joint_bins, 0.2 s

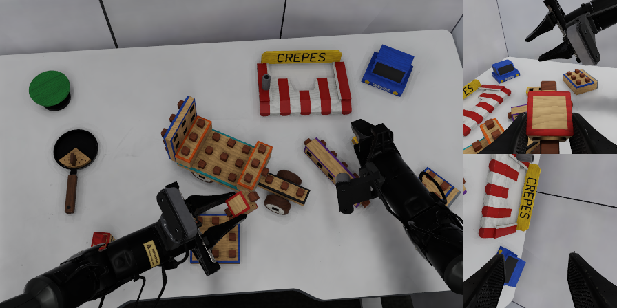R joints 2 76 -31 -31 -17 -71, 367 -253 196, 87 20 -45, 41 20 89, 47. L joints -44 85 -34 33 -38 -16, 246 -28 226, 42 -88 -21, -91 -41 -8, 31. Camera 24 -13 940, 40 -2 -92, -6 -100 0

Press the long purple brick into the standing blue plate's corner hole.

122 132 126 148 142 127 119 128 128 128 128 128 128 0
